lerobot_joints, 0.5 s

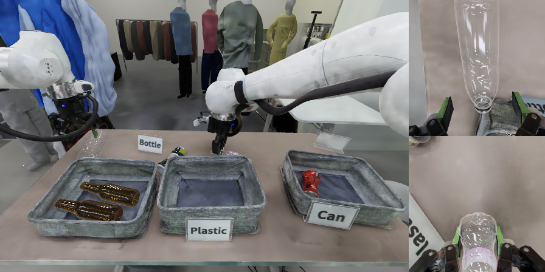R joints 16 39 13 -83 -1 116 -36, 602 -71 22, -14 6 -99, 91 -39 -16, 49. L joints 15 10 -12 -114 2 123 -9, 585 450 112, -1 1 -100, 23 -97 -1, 87. Camera 39 7 494, 83 -2 -56, -1 -100 3
{"right_j1.pos": 16.5, "right_j2.pos": 38.8, "right_j3.pos": 13.1, "right_j4.pos": -83.4, "right_j5.pos": -0.8, "right_j6.pos": 115.7, "right_j7.pos": -35.9, "right_grip.pos": 56, "left_j1.pos": 15.5, "left_j2.pos": 9.9, "left_j3.pos": -12.0, "left_j4.pos": -113.8, "left_j5.pos": 2.5, "left_j6.pos": 123.1, "left_j7.pos": -8.9, "left_grip.pos": 100}

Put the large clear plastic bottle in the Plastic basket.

{"right_j1.pos": 16.3, "right_j2.pos": 35.6, "right_j3.pos": 13.5, "right_j4.pos": -81.6, "right_j5.pos": -0.4, "right_j6.pos": 111.0, "right_j7.pos": -36.0, "right_grip.pos": 11, "left_j1.pos": 15.5, "left_j2.pos": 12.5, "left_j3.pos": -11.8, "left_j4.pos": -116.2, "left_j5.pos": 2.3, "left_j6.pos": 128.4, "left_j7.pos": -7.1, "left_grip.pos": 100}
